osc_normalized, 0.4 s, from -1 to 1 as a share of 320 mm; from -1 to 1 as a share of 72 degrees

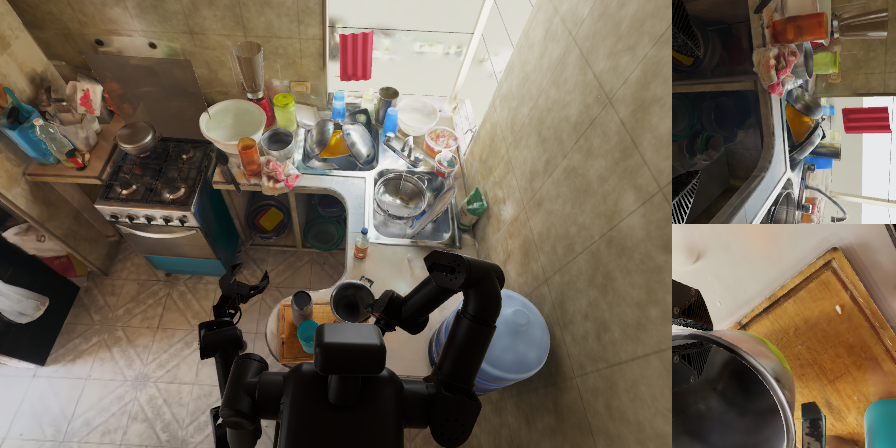R 339 -104 126, 34 19 -92, 39 86 32, 10. L 486 333 171, 93 -26 -27, -27 -96 1, 95. Camera -103 27 1383, 55 1 -84, 5 -100 2

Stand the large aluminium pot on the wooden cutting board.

[-0.042, 0.065, -0.020, -0.005, 0.001, 0.189, 1.00, 0.000, 0.000, 0.000, 0.000, 0.000, 0.000, -1.00]
